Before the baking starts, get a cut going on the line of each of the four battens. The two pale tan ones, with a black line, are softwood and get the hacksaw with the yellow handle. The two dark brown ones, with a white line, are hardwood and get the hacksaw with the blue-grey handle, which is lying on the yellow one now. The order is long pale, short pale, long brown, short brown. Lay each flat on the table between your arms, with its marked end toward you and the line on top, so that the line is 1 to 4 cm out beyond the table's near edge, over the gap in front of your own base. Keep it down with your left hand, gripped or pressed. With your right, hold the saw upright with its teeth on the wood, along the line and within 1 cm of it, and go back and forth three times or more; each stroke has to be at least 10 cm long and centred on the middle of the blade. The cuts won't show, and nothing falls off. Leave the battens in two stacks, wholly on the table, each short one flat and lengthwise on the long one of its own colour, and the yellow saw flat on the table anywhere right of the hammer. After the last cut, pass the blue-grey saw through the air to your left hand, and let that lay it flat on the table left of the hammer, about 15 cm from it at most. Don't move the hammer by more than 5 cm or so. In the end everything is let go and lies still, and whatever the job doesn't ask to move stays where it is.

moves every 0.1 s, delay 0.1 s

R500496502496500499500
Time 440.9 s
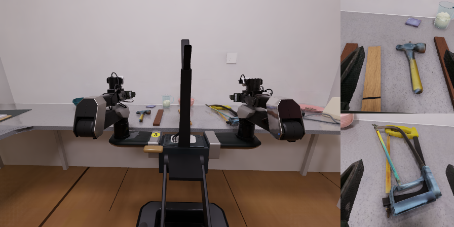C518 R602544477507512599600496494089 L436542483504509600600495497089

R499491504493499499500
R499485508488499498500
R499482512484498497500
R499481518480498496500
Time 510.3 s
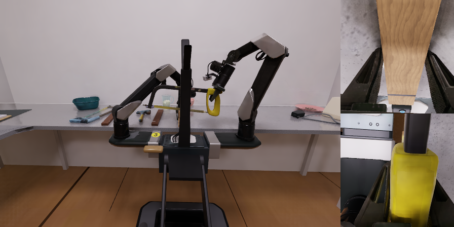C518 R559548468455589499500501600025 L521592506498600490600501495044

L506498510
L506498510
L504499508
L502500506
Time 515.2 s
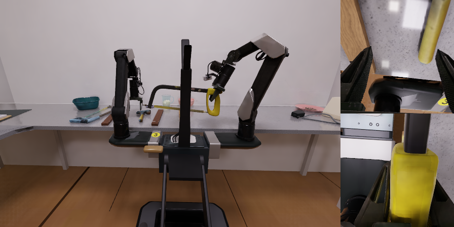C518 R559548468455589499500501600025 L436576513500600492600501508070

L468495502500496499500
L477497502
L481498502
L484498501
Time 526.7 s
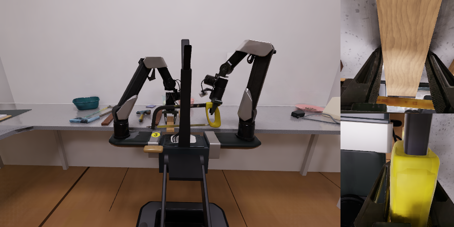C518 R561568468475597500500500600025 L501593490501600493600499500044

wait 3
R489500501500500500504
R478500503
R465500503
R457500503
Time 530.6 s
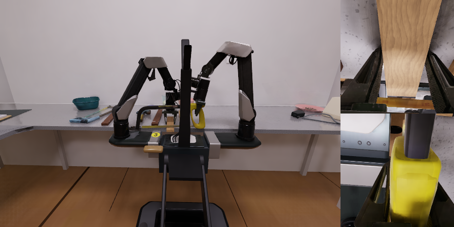C518 R541570468480598499499501600025 L501593490501600493600499500044

R536494502501501503500
R536494502501502503500
R532494503501502503500
R528494503501502503500
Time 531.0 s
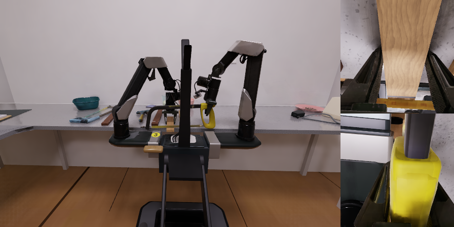C518 R556569468480598498498502600025 L501593490501600493600499500044

R504495503501502503500
R482496503501502503500
R464497503502500503500
R456499503501499502500
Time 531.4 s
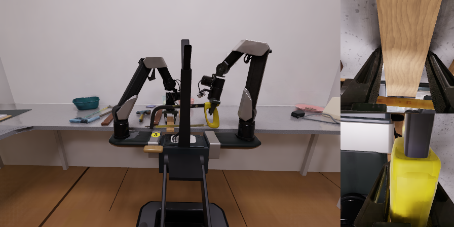C518 R558568468480598499502502600025 L501593490501600493600499500044

R454500501
R455500501
R456501500
R456501500
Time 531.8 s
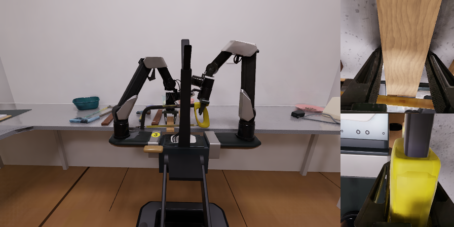C518 R543568469479598499502501600025 L501593490501600493600499500044

R460501500
R464501499
R488500499
R510500499
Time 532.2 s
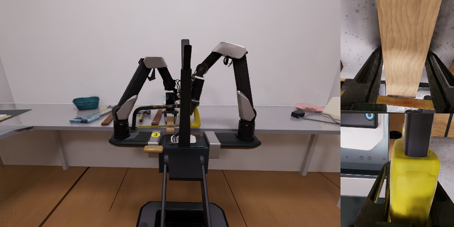C518 R530569469479598499501501600025 L501593490501600493600499500044

R529498500
R537496500
R538494501
R537494502501501503500
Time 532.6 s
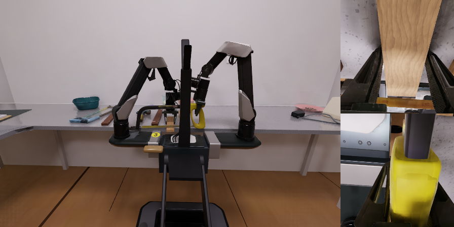C518 R541570468481598498499502600025 L501593490501600493600499500044

R536494503501501503500
R536494503501502503500
R532494503501502503500
R529494502502502503500
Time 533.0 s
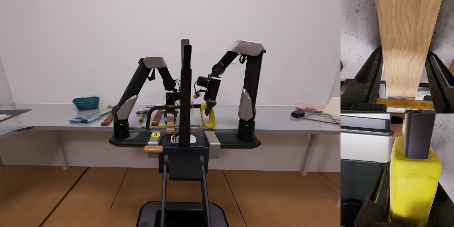C518 R556569468480598498499502600025 L501593490501600493600499500044

R504495502502502503500
R482496503501502503500
R463497504501500503500
R456499503501498502500
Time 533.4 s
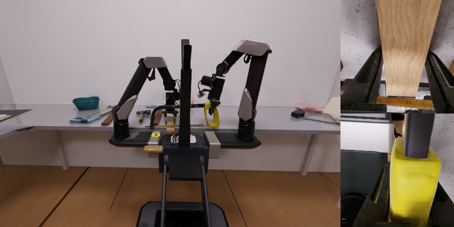C518 R556568468480598499502502600025 L501593490501600493600499500044

R454500501501498502500
R455501500
R456501500
R455500501
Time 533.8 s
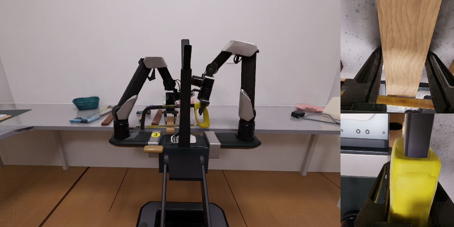C518 R543568469480598499502501600025 L501593490501600493600499500044

R459501500
R463501500
R489500499
R511500499
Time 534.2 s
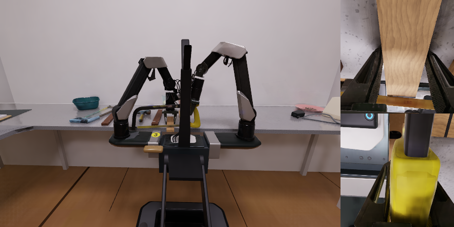C518 R530569469479598500501501600025 L501593490501600493600499500044

R529498500
R537496500
R538494501
R536494502
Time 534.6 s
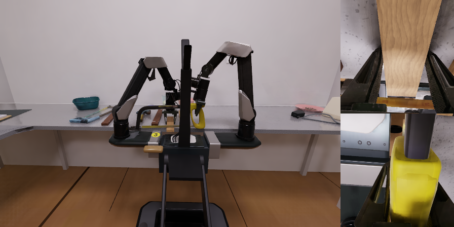C518 R543570468481598498499502600025 L501593490501600493600499500044

R530494503501501503500
R524494503501501503500
R519494502501501503500
R515495502501501503500
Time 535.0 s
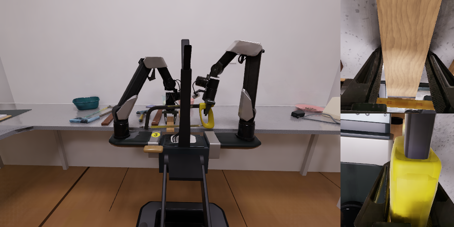C518 R553569468481598498499502600025 L501593490501600493600499500044

R511496502501501502500
R508496502
R506497502
R506497502
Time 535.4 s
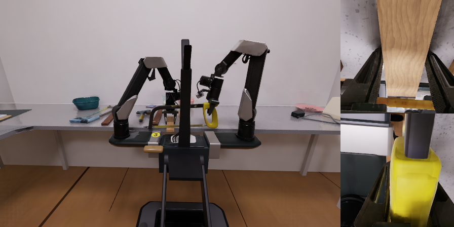C518 R558569468480598499499501600025 L501593490501600493600499500044

R506497502
R506497502
R505497501
R502497501
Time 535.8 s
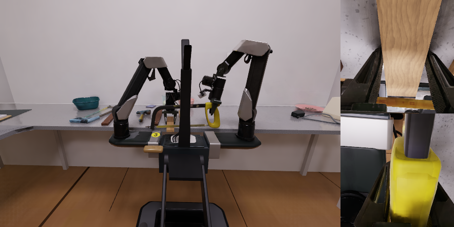C518 R562569468480598499500501600025 L501593490501600493600499500044

R499497501
R497498502
R497498502
R497498501
R498498501
R498498501
R498498501
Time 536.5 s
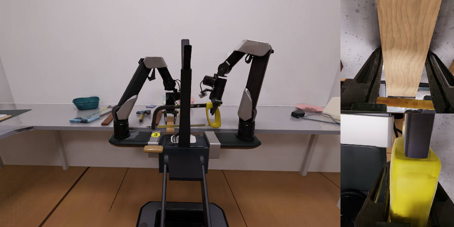C518 R562568468480598499500502600025 L501593490501600493600499500044

R498499501
R499499501
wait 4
R498496501500500502490
R498492501500500504490
R497484500500501508490
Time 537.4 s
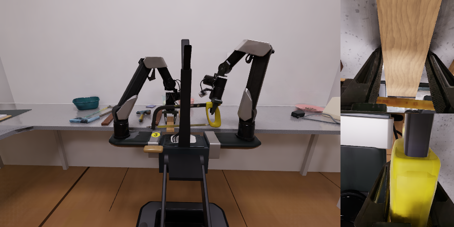C518 R561567469477597498499501600025 L501593490501600493600499500044

R497477500500501511490
R496474500501500514490 L500494500
R494474502502501516490 L501488501
R496481502502501512490 L506482507
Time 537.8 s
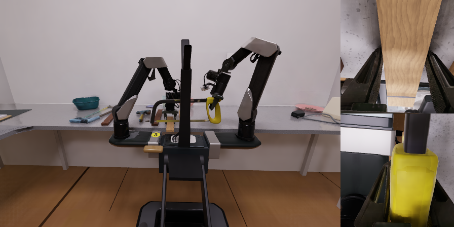C518 R559559468461592498499502600025 L500593489498600491600502500045

R498487502501501508490 L515478514501501498490
R499493501500501504490 L523481523502501497490
R499497501 L527486528502501497490
L528492531502500497490
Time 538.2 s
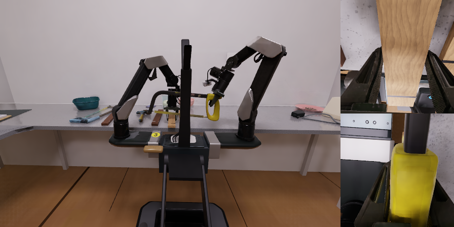C518 R559556469455589499500502600025 L505587494498600491600502498045

L529494532502500497490
L528495531
L526495528502501498490
L519495521
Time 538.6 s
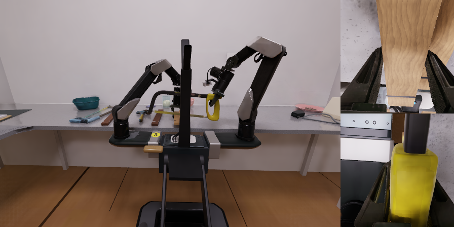C518 R559556469455589499500501600025 L515587505498600491600501497044

L516495518
L513495516
L513494516502500498490
L511494513
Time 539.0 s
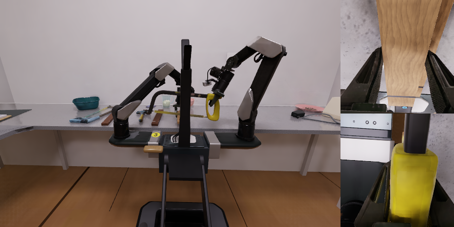C518 R559556468455589499500502600025 L519588509498600491600501497044

L508495509
L506496508502500498490
L505496508
L506497509502500498490
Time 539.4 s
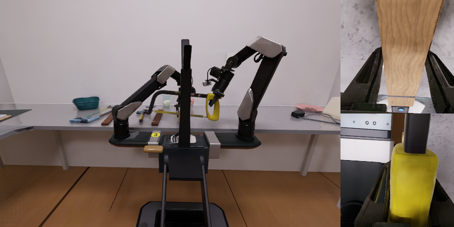C518 R559556469455589499500502600025 L522589512498600491600501497044

L505497508
L504498506
L502499504
L502499503501500498522
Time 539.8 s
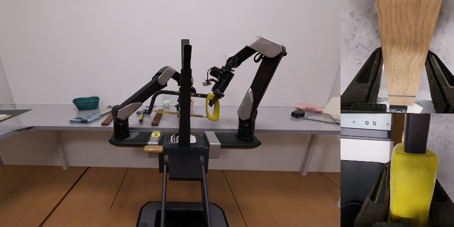C518 R559556469455589499500502600025 L523589513499600491600501497044

L502498504501500498522
L502497504501500499518
L501495503
L502494503
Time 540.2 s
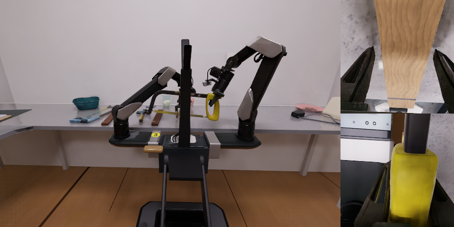C518 R559556469455589499500502600025 L522591513498600491600501496065

L502493503
L502495503
L501496502
L501497502
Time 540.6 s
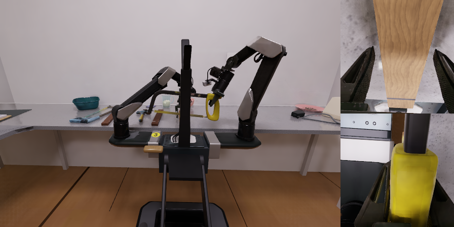C518 R559556469455589499500502600025 L523590513499600491600501496065

L500498501
hold
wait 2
L500492500
L499485500
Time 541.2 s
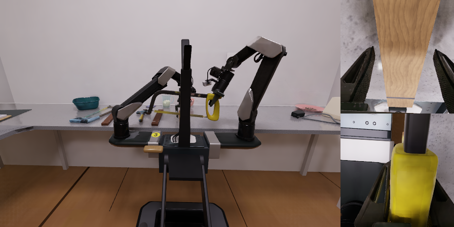C518 R559556469455589499500502600025 L523589513499600491600501496065

R507500503502500500490 L495480501501501499515
R514500506504501500490 L491478501501501499515
R525501509505503499490 L480481501500501500509
R532502511506504498490 L472487501499502500500
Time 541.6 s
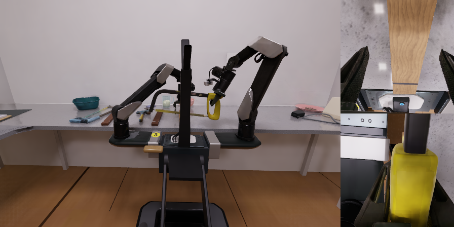C518 R561555470454589502499497600025 L520582514500600492600500495079

R536502513507505497490 L464493501
R537502515507506498490 L462496501499501500500
R538502514507507498490 L461497500498502501500
R539503514506508498490 L461497500
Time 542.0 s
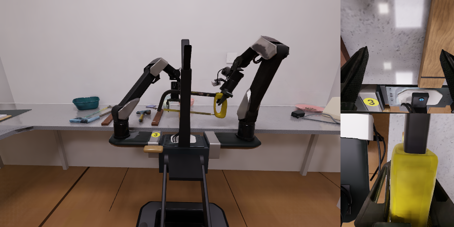C518 R574555476455588513500485599025 L507579514499600491600500491080

R538503513506508498490 L462498500498501500500
R538503513505509499490 L462497500499502500500
R538504513504509499490 L462498501499501500500
R538504513504508500490 L462498500499501500500
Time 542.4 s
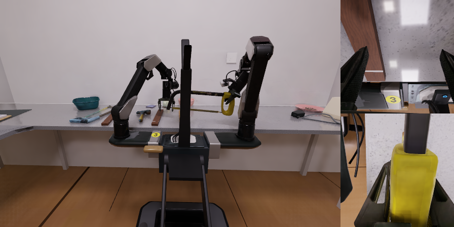C518 R587555482458586527503471596025 L493578515499599490599500488080

R537504512504508500490 L462498501499501500500
R537504511503508501490 L462497501499501500500
R535505511504507501490 L462497501499501500500
R534506511505506502490 L462498501499501500500
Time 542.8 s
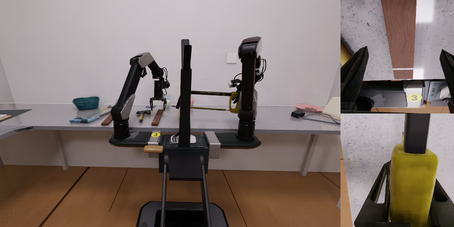C518 R601555489462584540507460591025 L478577515498599489599500484080

R532511512508504502490 L462498501499501500500
R530514514510504501490 L462498501499501500500
R526520514512503501490 L462498501499501500500
R523523514515501502490 L462498501499501501500
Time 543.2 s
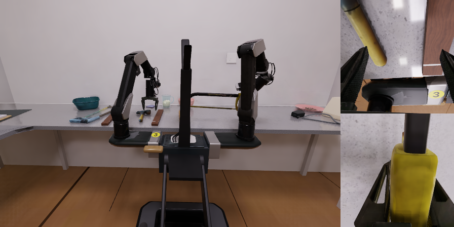C518 R615558497467575557507442581025 L462576516498599487598500480080

R522524513515501502490 L462498501499501501500
R521525512514502502490 L462498500
R519525512514501502490 L462498500499500500500
R517524511513500503490 L462498500499501500500
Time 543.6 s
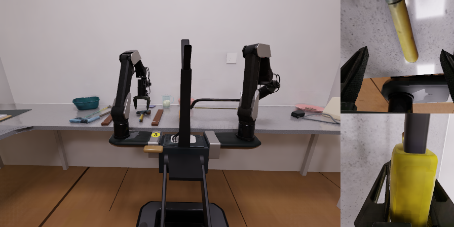C518 R624564503469561573503424565025 L449576516497599486597500477080

R515523509511500503490 L462498501499501500500
R514522509511501503490 L462497500498500500500
R511521507509501504490 L462497501498500501500
R509522505508500504490 L462498502499501501500
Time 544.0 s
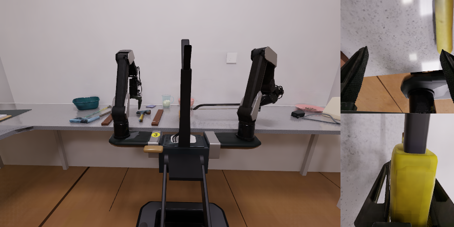C518 R632569509470546583500412548025 L434575516496599485596500473080

R505522503505500504490 L462499502
R502523501502501505490 L462499501499500500500
R498523498500501505490 L462499501498501500500
R495524497498500505490 L462499501
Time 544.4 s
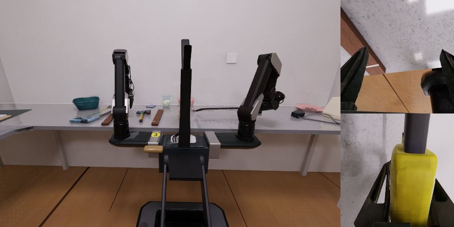C518 R636575512470538588498408540025 L420573517495599485595500470080

R494521496497500505490 L462499502499500500500
R494517496497500505490 L462499501499501500500
R494510497498500504540 L463500501
R494506497498500504540 L462500501498501500500
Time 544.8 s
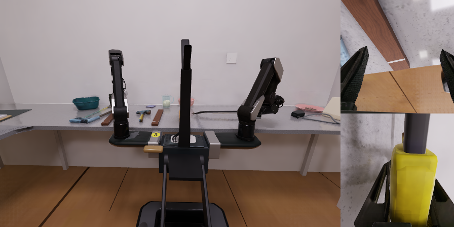C518 R636580512470538587500408540030 L405572518494599484594500467080

R495505497498500503535 L462500502
R495505497498501503515 L462500502499501500500
R495505497498501503505 L462500502
R495505497498500503500 L465500501499500500500
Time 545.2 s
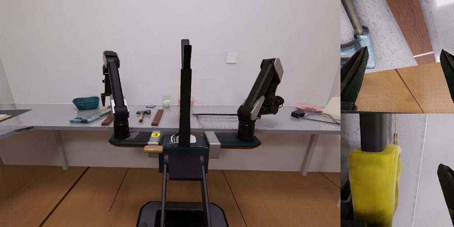C518 R636580512469537587501408540070 L391571518494598483593500464080

R497504498 L476501501
R498502499 L481502501499501500500
L483501501
L484501501
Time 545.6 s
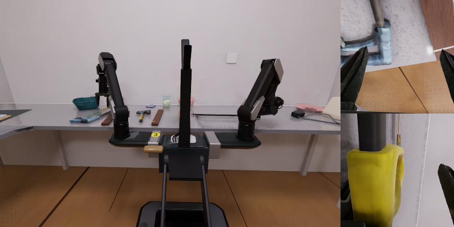C518 R635581511469538587503409541071 L381570518493598482593500462080

L486502500499500500500
L490502500
L492502501
L492502500
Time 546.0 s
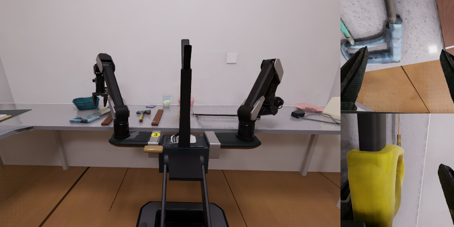C518 R635581511468538587503409541071 L376570519493598482592500462080

L492502500
L492502500499500499500
L492502500
L495503500
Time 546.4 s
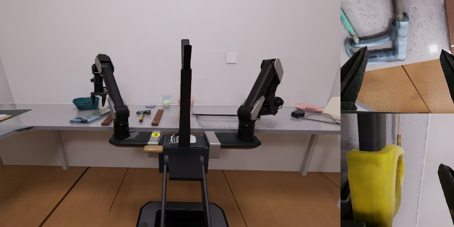C518 R635581511468538587503409541071 L373569519493598481592499462080

L499503500
L500502500
L500502501
L501502501
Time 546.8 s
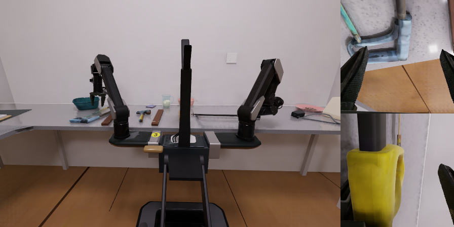C518 R635581511468538587503409541071 L372569519493598481592499462080

L501503500
L501502500
hold
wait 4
R502500496497502499500 L499508498499500500468
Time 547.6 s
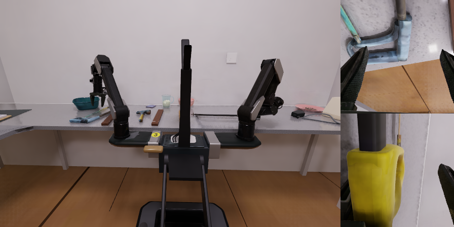C518 R635581511468538587503409541071 L372570519493598481592499462080

R503501493494504498500 L499516496499500500468
R507499488491507497500 L499527493499500500480
R510497484490510495500 L499534490499499499500
R513496479490511495500 L499536490
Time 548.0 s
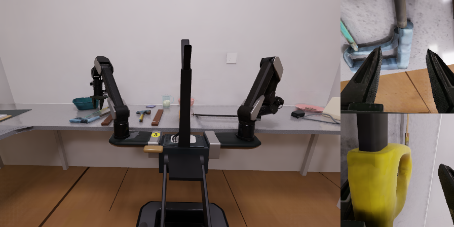C518 R636583507476550583505415552071 L372579517493598481593499462047

R514496476492511496500 L498536491
R515496473493512497500 L500531493
R516495472495512497500 L500526495
R514490475497510498500 L500514497499500500460
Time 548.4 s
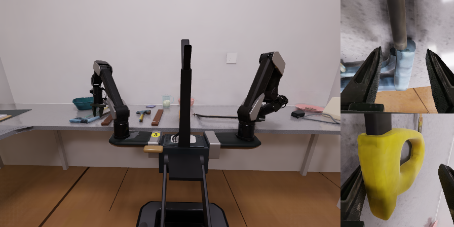C518 R639583498487558580510420559072 L371590515494598480593498463047

R513487479499508498500 L500505498499500500460
R511488488500505497500 L501500499499500500467
R509487493502503497500 L501500499499500499472
R505488494 L501500499499500499472
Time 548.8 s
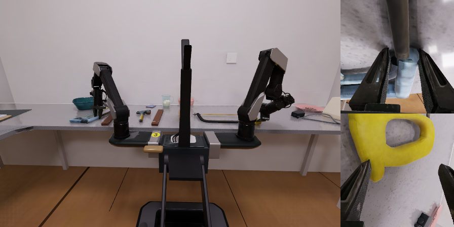C518 R642579492494559580514421559072 L371592515493598480593499463029

R504489494501501499500 L501500498499500499472
R505490495501501499500 L501500498
R504492496
R504493496501502499500
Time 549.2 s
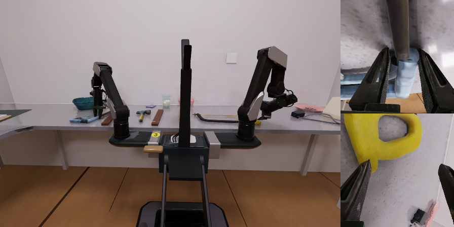C518 R643575490494558582514420558072 L371592515493598479593498463029

R503493497
R503493496501501499500
R502494497
R503497498
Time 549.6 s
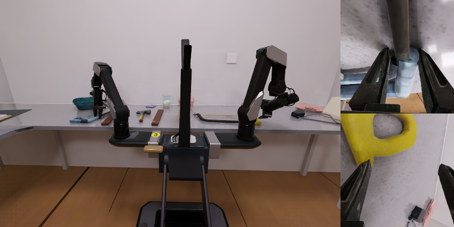C518 R643573490495556583514418556072 L371592515493598479593498463030

R502499499
R502500499
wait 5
R496499505500499504490 L501497500
R493498511500498508490 L501494500
